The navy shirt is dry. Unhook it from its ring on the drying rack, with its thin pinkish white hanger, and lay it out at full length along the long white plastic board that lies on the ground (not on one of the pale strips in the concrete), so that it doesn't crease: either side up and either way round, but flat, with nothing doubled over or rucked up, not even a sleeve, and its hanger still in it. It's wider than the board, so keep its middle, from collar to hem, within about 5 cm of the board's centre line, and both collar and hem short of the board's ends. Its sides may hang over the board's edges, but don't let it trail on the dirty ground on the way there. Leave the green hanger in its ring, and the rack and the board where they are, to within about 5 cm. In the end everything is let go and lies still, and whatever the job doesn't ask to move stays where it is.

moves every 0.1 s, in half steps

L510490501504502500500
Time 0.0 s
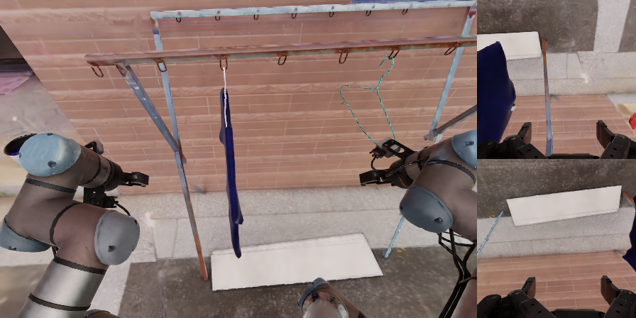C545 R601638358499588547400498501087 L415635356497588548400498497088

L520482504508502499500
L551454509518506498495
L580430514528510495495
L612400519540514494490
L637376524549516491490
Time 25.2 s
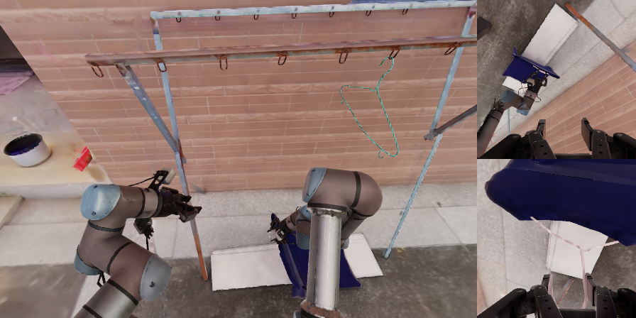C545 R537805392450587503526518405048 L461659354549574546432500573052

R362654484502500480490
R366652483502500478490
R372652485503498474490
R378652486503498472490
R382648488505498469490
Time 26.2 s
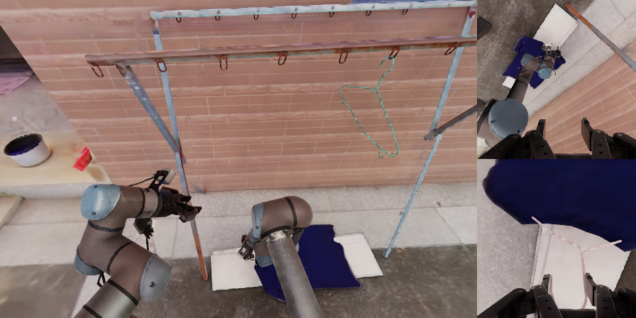C545 R501849389479598506532512406049 L461659354549574546432500573052

R418626488505500453490
R423622490505500451490
R427618489505500449490
R431616491507498449490
R437606490507498451490
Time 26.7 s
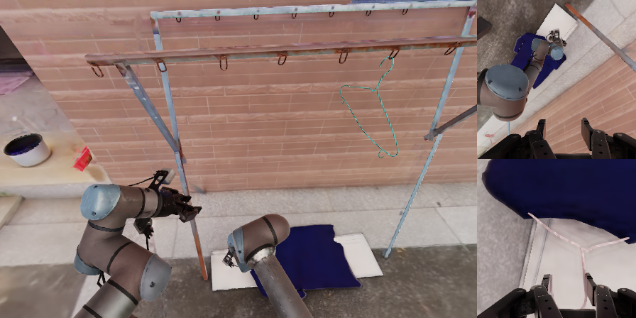C545 R490867388504600508534507406049 L461659354549574546432500573052

R445598491505498453490
R455584492506500459490
R463572494504500463490
R473556495503500472490
R479542494502500478490
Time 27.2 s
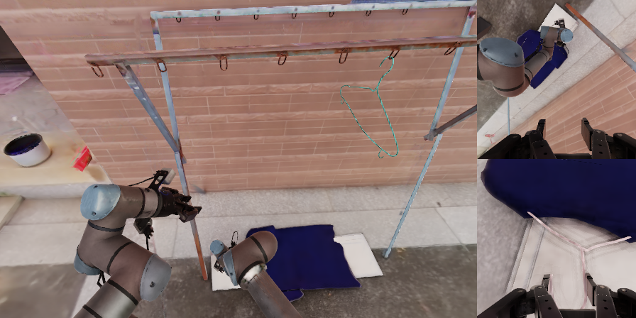C545 R483879387524596511535502406048 L461659354549574546432500573052

R487528495503500486490
R492516497501500492490
R496510496
R498506496
R500504498
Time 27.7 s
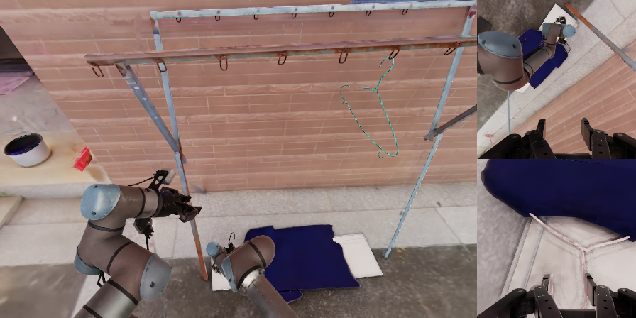C545 R482882387529595512535501406048 L461659354549574546432500573052

R500504498
hold
hold
hold
hold
hold
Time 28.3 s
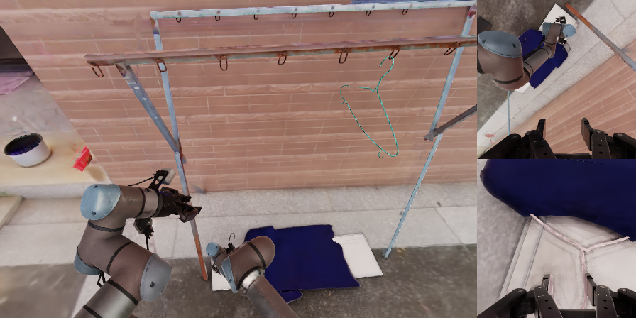C545 R482882386529595512535501406048 L461659354549574546432500573052

R500498498500500500519
R500498500500500500519
R500498500500500500519
R500498500500500500519
R500498502500500500519
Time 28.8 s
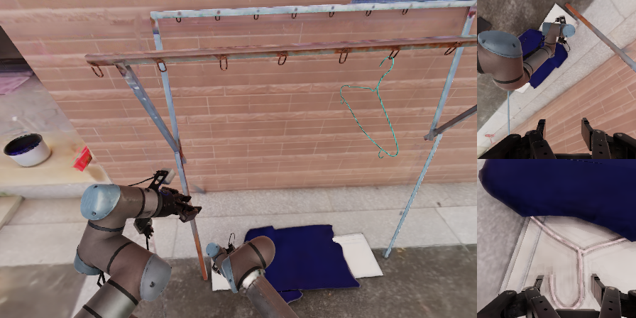C545 R482883386529595511535500406066 L461659354549574546432500573052

hold
R498498504
R498498504
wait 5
R502486500
R502470498
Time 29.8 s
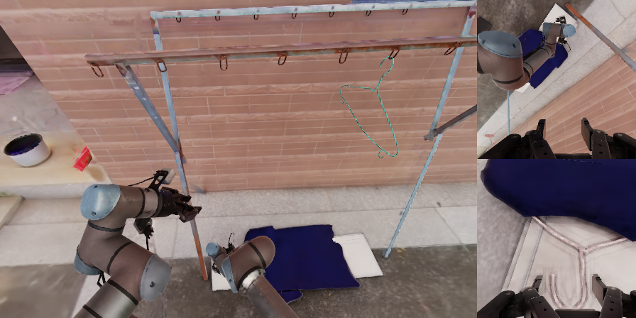C545 R482882386529595512535501406068 L461659354549574546432500573052

R504438498500500500505
R504412498500500500505
R511384493500500500510
R517364488500500500510
R526348481500500500511
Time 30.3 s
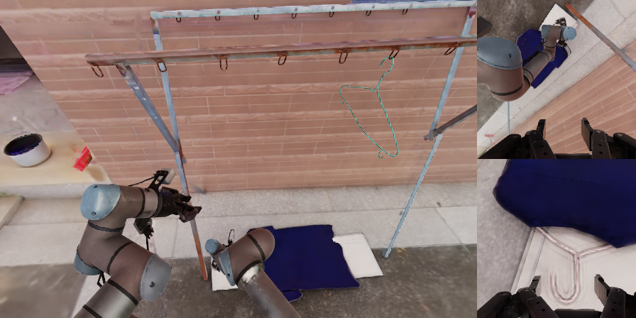C545 R482868386529595512536501407074 L461659354549574546432500573052

R534338479500500500509
R536342478500500500510
R538350480500500500508
R532380483500500500507
R527406487500502500505
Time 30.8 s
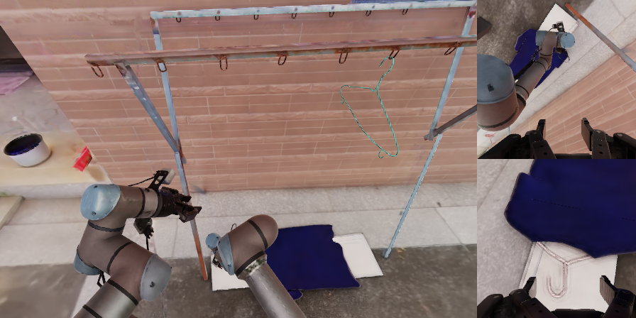C545 R486846382529595512536501407085 L461659354549574546432500573052

R521440492
R516464496
R512482499
R508492501
R506496501
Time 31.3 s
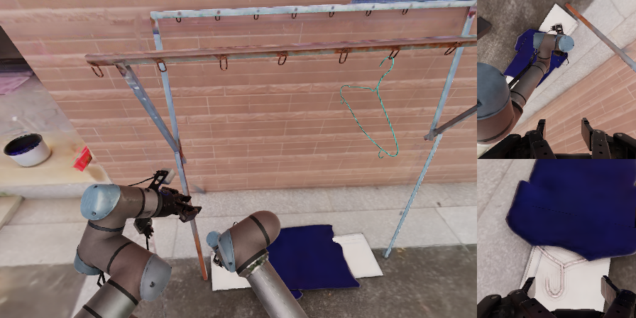C545 R488840382529595512536501407086 L461659354549574546432500573052

R506498501
hold
hold
hold
hold
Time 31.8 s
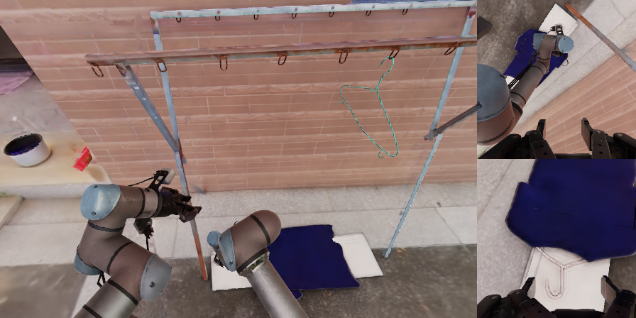C545 R489840382529595511535501406086 L461659354549574546432500573052

hold
hold
hold
hold
hold
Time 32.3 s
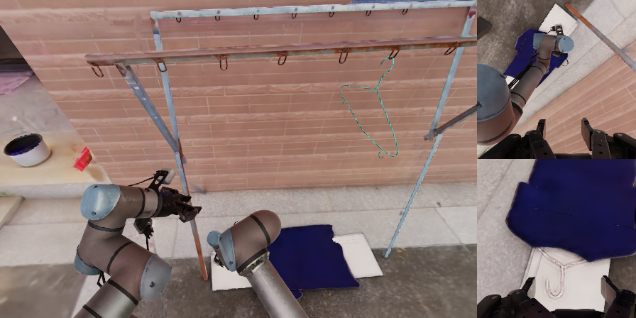C545 R489839382529595512535501406086 L461659354549574546432500573052

hold
hold
hold
hold
hold
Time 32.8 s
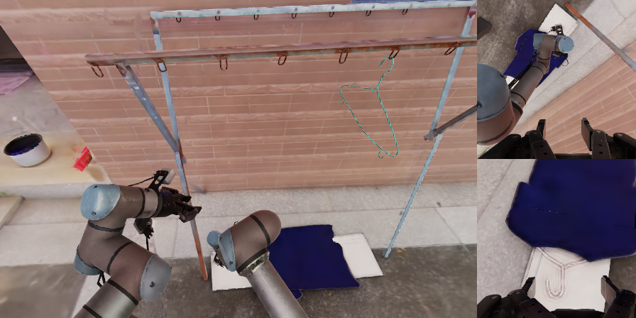C545 R489840382529595512535501406086 L461659354549574546432500573052

done
